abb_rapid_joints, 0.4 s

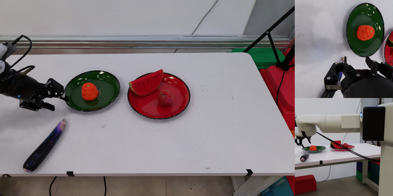R joints -143 -1 21 -125 -67 -100 91, 351 276 85, 43 -24 -87, 62 -61 48, 63. Camera 131 -217 627, 55 34 -76, 51 -86 -2
MoveAbsJ [-143.1,-1.2,20.8,-125.2,-67.2,-99.6,91.1], vmax, fine, tool0;
g_MoveTo 63.2;

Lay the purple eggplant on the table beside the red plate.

MoveAbsJ [-141.8,-7.3,21.4,-122.4,-64.8,-105.3,89.4], vmax, fine, tool0;
g_MoveTo 63.6;
